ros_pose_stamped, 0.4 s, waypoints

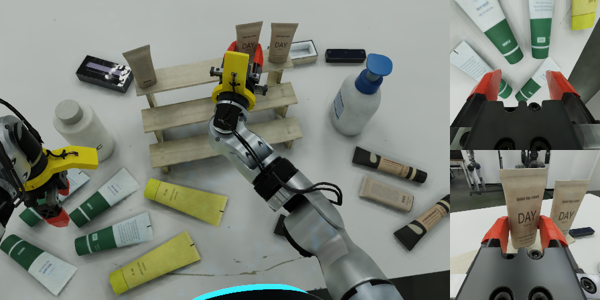R 481 -66 171, 94 -33 -2, -33 -94 2, 33. L 263 261 91, -25 -4 -97, -95 -19 25, 56. Camera 83 20 639, 41 -5 -91, -12 -99 0
right_pose: {position: {x: 0.4807, y: -0.0658, z: 0.1712}, orientation: {x: 0.705, y: -0.113, z: 0.690, w: 0.122}}
right_gripper: {position: 0.0326}
left_pose: {position: {x: 0.2633, y: 0.2609, z: 0.0912}, orientation: {x: 0.765, y: -0.631, z: -0.083, w: 0.095}}
left_gripper: {position: 0.0557}

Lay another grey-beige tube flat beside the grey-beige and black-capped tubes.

right_pose: {position: {x: 0.4750, y: -0.0637, z: 0.1761}, orientation: {x: 0.715, y: -0.097, z: 0.683, w: 0.112}}
right_gripper: {position: 0.0279}
left_pose: {position: {x: 0.2631, y: 0.2609, z: 0.0910}, orientation: {x: 0.766, y: -0.631, z: -0.084, w: 0.095}}
left_gripper: {position: 0.0554}
